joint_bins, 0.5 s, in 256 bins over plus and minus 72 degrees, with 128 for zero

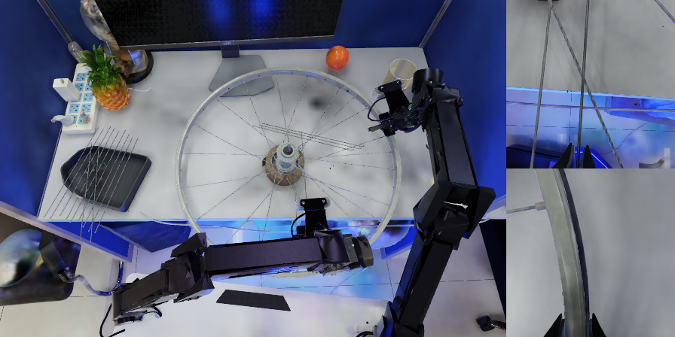R joints -4 131 120 -58 -12 -28, 533 -306 82, 34 17 -93, 44 -90 0, 13. L joints -75 132 112 -66 -35 -83, 226 -111 57, 54 11 -84, 18 -98 -1, 5. Camera 12 -14 886, 40 7 -91, 11 -99 -2

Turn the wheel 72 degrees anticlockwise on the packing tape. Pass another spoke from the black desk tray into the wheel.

128 128 128 128 128 128 0 126 125 137 116 128 126 29
